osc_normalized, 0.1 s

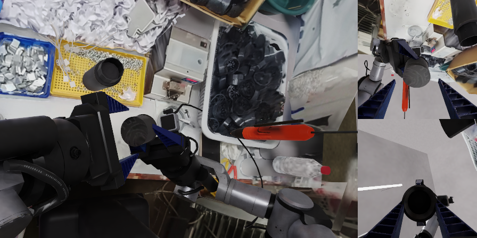R 310 32 283, 52 66 54, -15 69 -71, 55. L 304 69 320, 15 -69 -71, 98 21 0, 82. Camera 302 201 803, 5 -43 -90, -2 -90 43

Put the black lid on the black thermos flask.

[0.000, 0.000, 0.000, 0.000, 0.000, 0.000, 0.73, 0.005, -0.047, -0.049, 0.000, 0.000, 0.000, -0.42]
